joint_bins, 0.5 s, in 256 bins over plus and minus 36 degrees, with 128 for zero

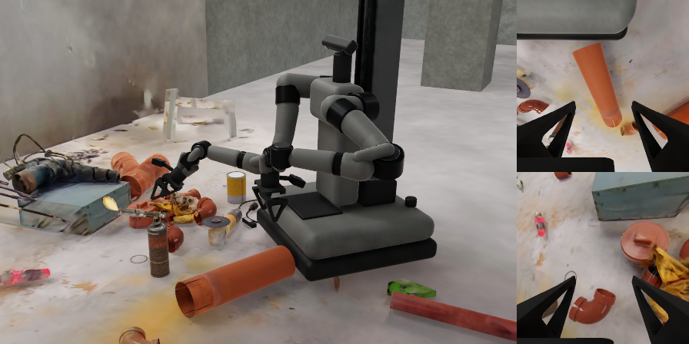R joints -3 -27 36 -105 -19 56 -11, 548 -336 165, 68 -19 -71, -52 -81 -27, 89. L joints -4 73 -7 -142 -23 -50 -92, 305 173 273, 0 -2 -100, 1 100 -2, 89. Camera 891 1625 974, -33 -88 -34, -94 35 0

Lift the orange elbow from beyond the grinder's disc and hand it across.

104 85 181 138 122 163 162 254 128 128 128 128 128 128 128 253
